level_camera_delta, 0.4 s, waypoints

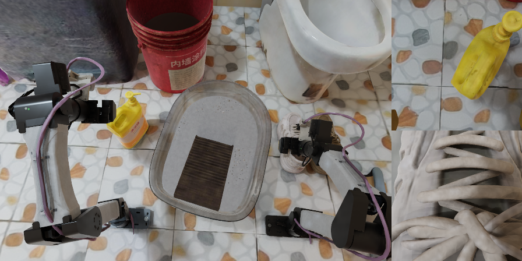R 406 862 328, 5 90 44, 100 -1 -9, 93. L -300 600 339, -1 87 49, 100 1 -1, 94. Camera 922, 1 91 42, 100 -1 0

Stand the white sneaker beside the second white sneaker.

R498487500502499502501 L500500500500500500501
